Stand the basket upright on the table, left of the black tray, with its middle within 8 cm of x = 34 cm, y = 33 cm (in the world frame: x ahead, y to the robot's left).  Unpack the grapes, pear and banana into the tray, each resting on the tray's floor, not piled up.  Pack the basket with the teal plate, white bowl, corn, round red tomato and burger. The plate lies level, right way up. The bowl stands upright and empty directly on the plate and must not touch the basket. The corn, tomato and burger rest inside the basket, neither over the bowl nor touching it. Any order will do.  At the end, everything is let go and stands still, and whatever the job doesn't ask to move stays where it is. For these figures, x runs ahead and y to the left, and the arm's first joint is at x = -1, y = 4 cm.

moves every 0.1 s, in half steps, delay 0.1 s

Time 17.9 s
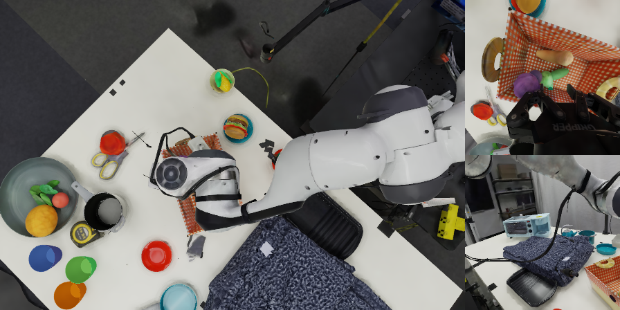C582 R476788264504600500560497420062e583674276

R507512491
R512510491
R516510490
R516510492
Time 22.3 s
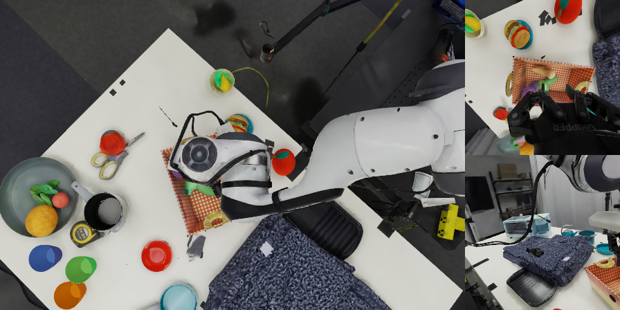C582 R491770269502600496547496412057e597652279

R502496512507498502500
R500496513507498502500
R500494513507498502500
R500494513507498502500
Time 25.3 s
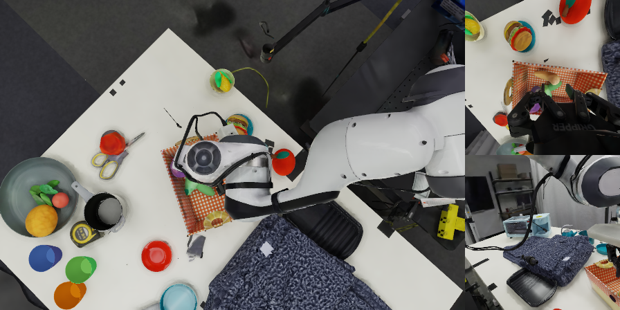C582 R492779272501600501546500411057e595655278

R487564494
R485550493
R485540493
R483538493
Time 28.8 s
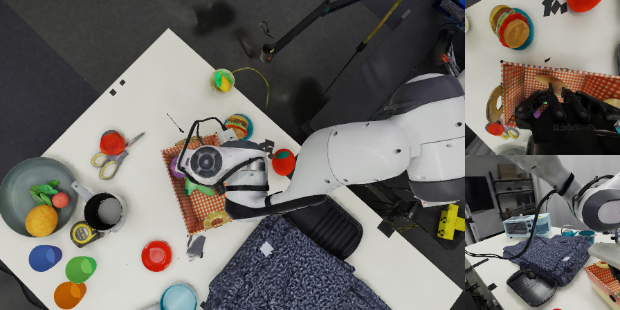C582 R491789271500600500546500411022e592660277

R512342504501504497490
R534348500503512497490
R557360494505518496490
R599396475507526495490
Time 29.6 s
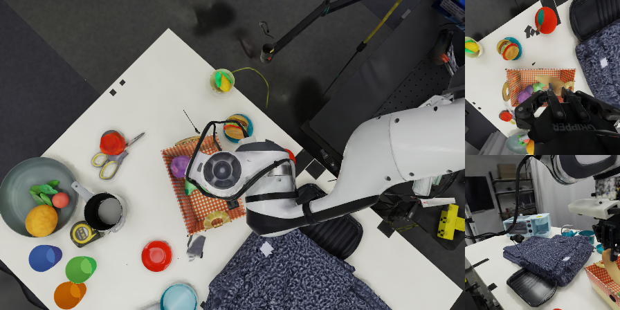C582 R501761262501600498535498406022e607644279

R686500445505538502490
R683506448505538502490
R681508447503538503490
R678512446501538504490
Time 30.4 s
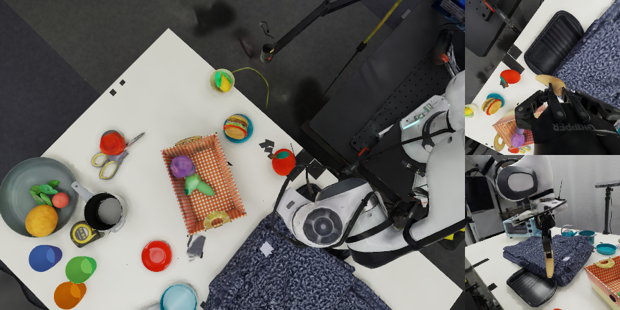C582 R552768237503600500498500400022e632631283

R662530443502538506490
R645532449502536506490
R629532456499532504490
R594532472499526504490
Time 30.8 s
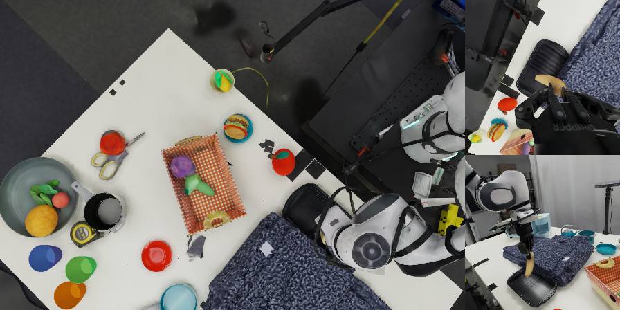C582 R575774226502600500480501402022e637629283

R569532484499522504490
R538520495501516504490
R520512501501512502490
R508504504501508502490
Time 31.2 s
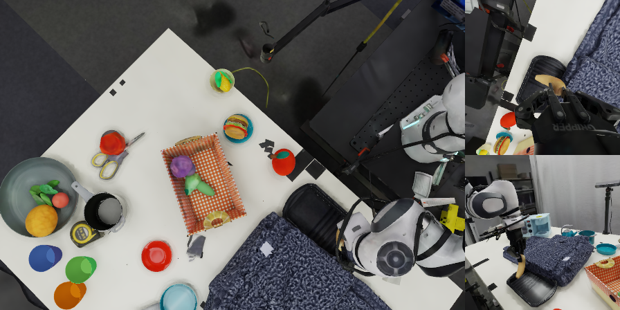C582 R585779222501600500472500404022e639629281

R503500503
R503498503
R503498503
R503498503
R505498502
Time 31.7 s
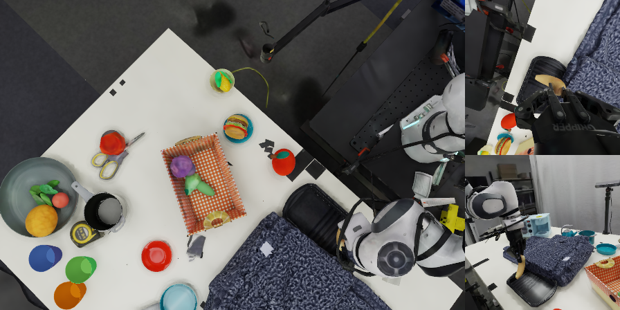C582 R585779222501600500471500404022e638629281

R506498504
R504498505
R504498505
R501498504
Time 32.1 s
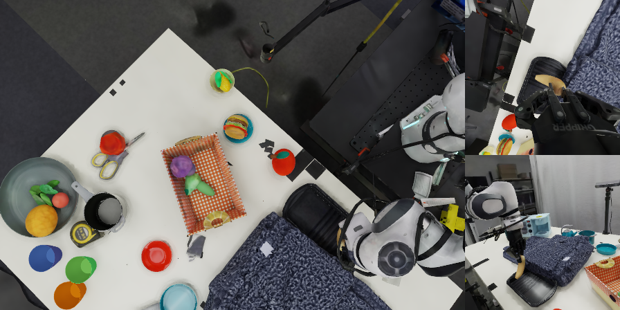C582 R586780222501600500469500405022e638629281

R501498504
R501498504
R501498504
R501498504
R501496504
R501496504
R499496504
R499496504
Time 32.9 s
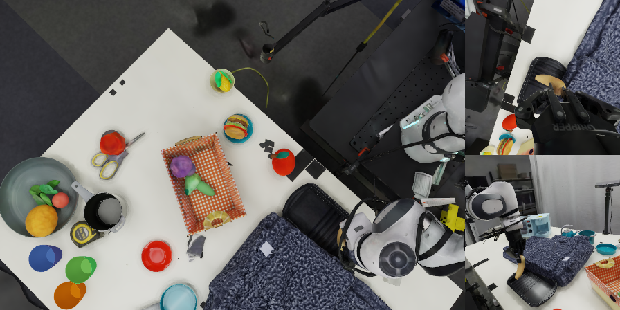C582 R586780222501600500469500405021e638629281

R499496504
R499496503
R499496503
R499496503
R501496502
R498512501
R497528499
R497538499
R497546497
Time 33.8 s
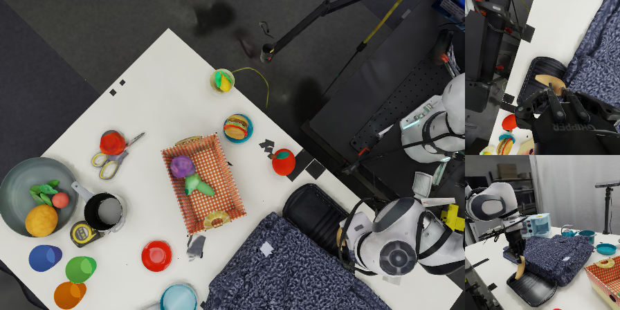C582 R586781223500600500469500405021e638630280

R499546496
R498546494
R497544492
R497542492
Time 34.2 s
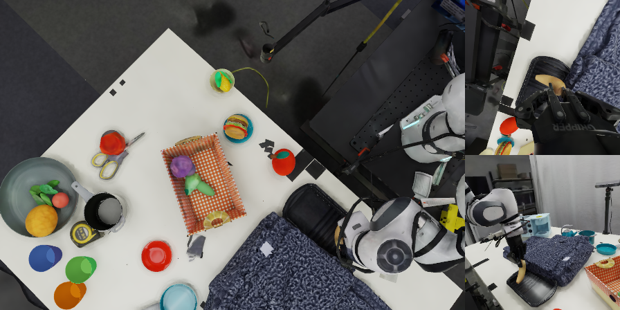C582 R586786223499600500469500405021e635631276

R499530492
R502520493
R501510491499498498535
R501506491499498498535
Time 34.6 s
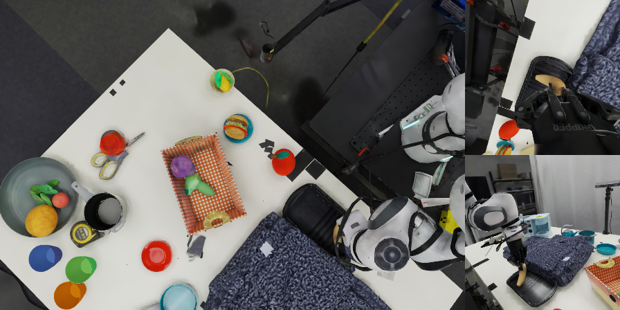C582 R586790224499600500468500405021e633633273

R501506491499498498535
R499506492499498498527
R499506492499498498518
R500506494499498498509
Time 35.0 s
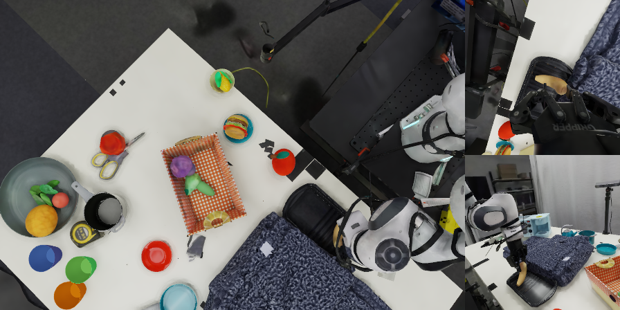C582 R586790224499600500469500405047e633633273

R500506494
R500506494
R498506494
R498506494
R498506494
R498506494
R498506494
R498506494
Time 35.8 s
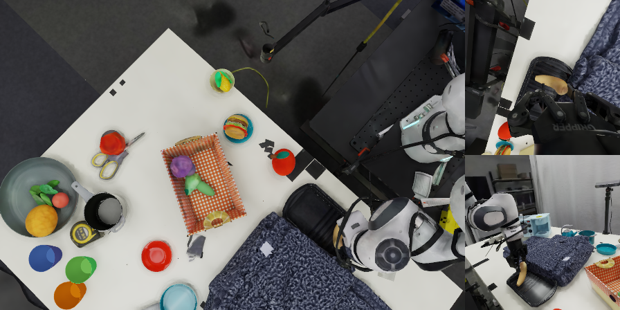C582 R586790224499600500469500405057e633633273

R498504494
R500504494
R501502496
hold
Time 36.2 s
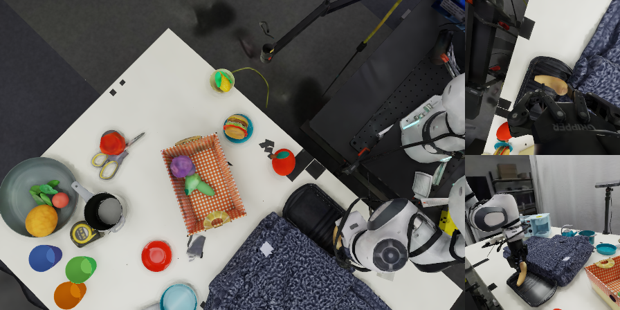C582 R586790223500600500470500405057e633633272

hold
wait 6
R498480501
R498460501
R499432503
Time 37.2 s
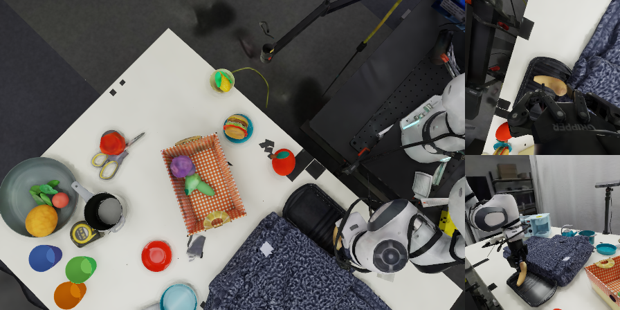C582 R586790222500600500470500405057e633633273

R502406506501502497500
R495404515
R483410523502506499500
R453432540503508501500
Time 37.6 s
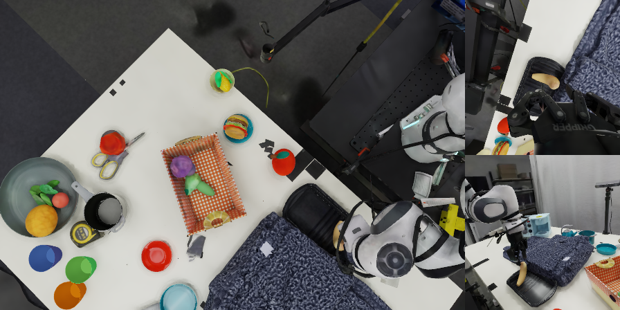C582 R585781220500600498470498405057e637630278

R428454554504510501500
R394472566504510501500
R369484573504510501500
R350492578504510501500
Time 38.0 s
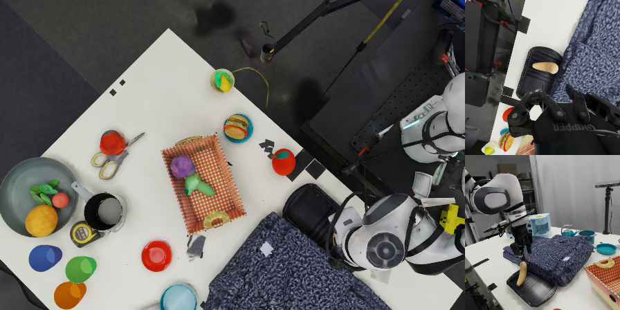C582 R574774225499600496465496407057e638629284

R341502577504510499500
R339508573505512496500
R338512569505512496500
R337514566502512495500
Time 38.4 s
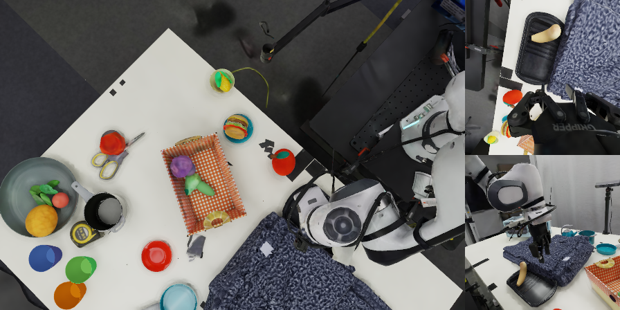C582 R554772235497600496460495409057e632631283

R336514564502510495500
R334514564502510495500
R334514564502510495500
R332514565502512495500
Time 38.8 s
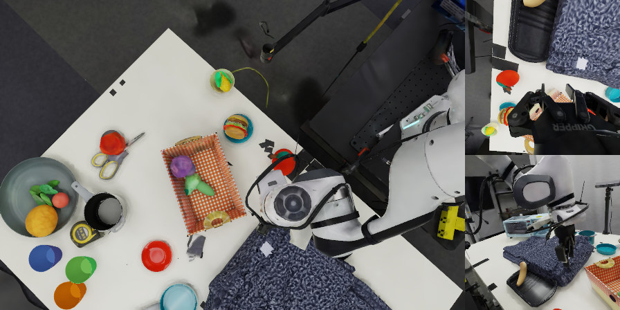C582 R527773246496600495454493412057e619637278

R332514565502512495500
R332520565502512495500
R334526564501512496500
R350542556501510496500
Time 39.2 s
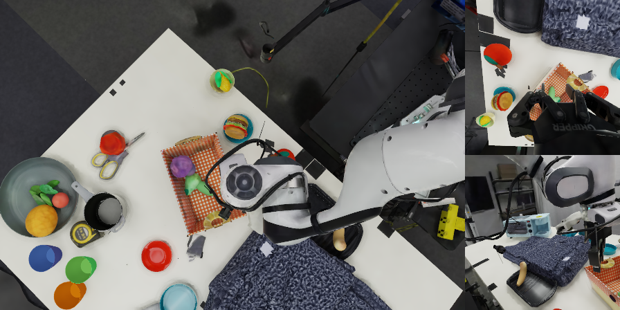C582 R504774255495600494448492415057e606646276

R365554549501508496500
R403564533502506495500
R434568518502506495500
R463550505501504496500
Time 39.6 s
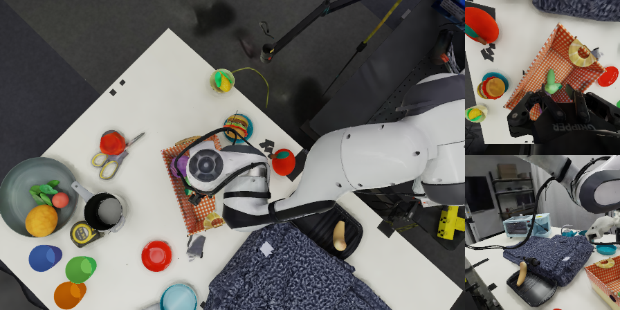C582 R486781263495600494444492418057e594658275

R480528499
R489508500
R494496502
R498494505
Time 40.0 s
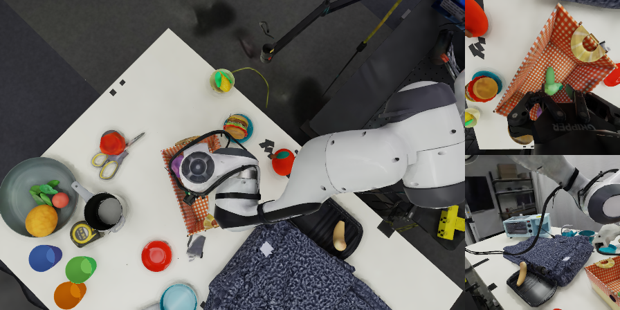C582 R482786263495600494443492418057e590664274

R500494506
R502496506
R504498505
R504498505
R504498505
R504498505
R504498505
R504498505
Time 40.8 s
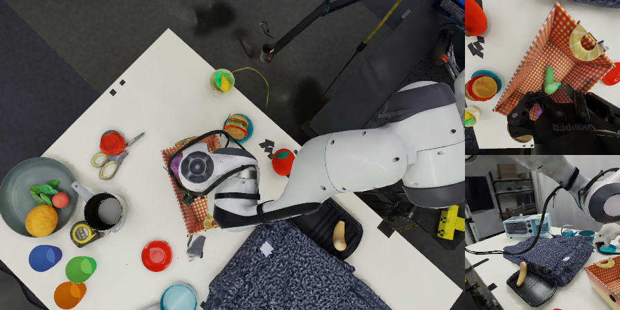C582 R482786263494600494443492418057e589664274

R504498505
R502498506
hold
hold
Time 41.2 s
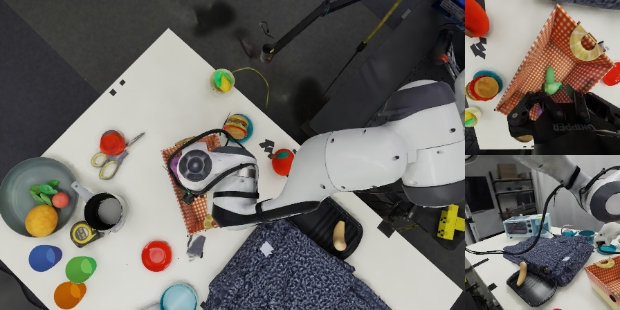C582 R482786263496600494443492418057e589664275

hold
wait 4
R500508500
R500514500
R498518501502498499500
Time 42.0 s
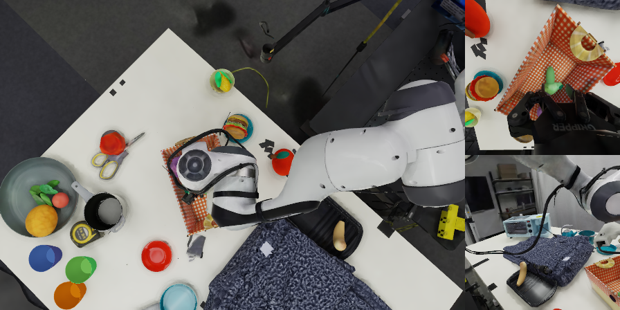C582 R482786263496600494443493418057e589664275

R496520501
R494522502
R494522502
R494522500
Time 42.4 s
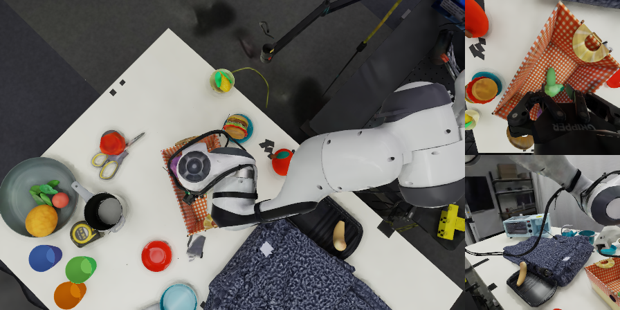C582 R483788263497600494443493418057e588665275

R494516500
R494516500
R491516499
R491518499
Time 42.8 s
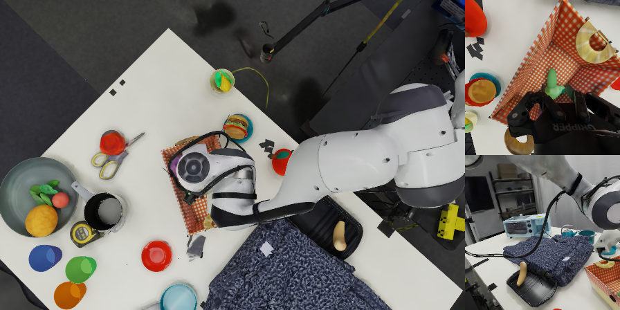C582 R483791263499600494443494418057e587667274

R489520500
R489522500
R489522500
R487522500500498506500
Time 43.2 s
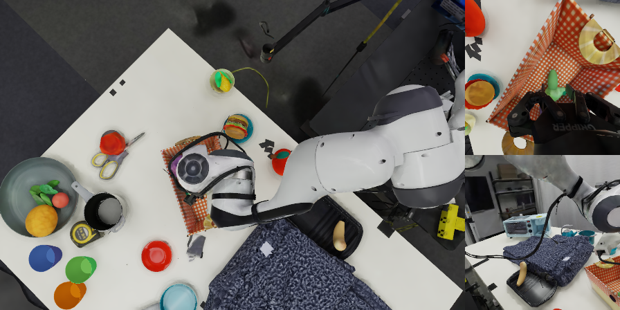C582 R483794263499600494443495418057e586669274

R487522498500498506500
R487522498500498506500
R487522498500498506500
R487522498500498506500
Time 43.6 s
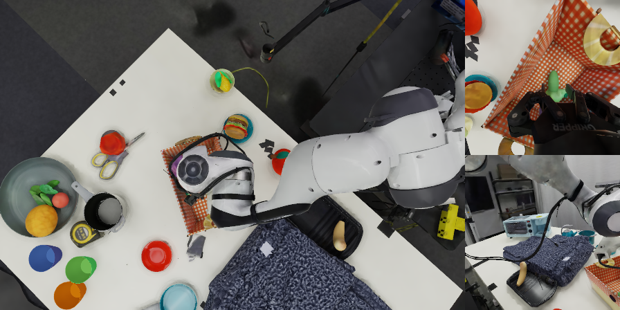C582 R483797263500600495443495418057e585670274

R487522498500498506500
R485522499498498507500
R485520499498498507500
R487520498498500507500
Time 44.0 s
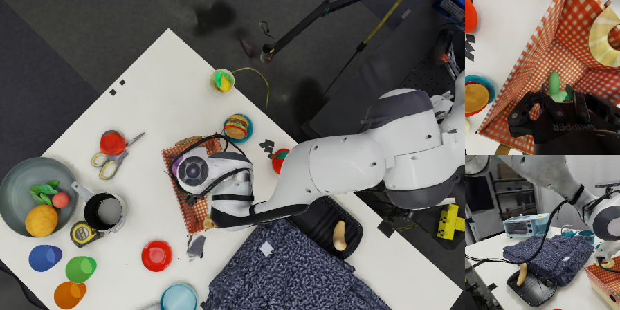C582 R483799263500600495443496418057e585672274

R487520498498498507500
R486520497498498507500
R486518497498498507500
R486518497498498507500
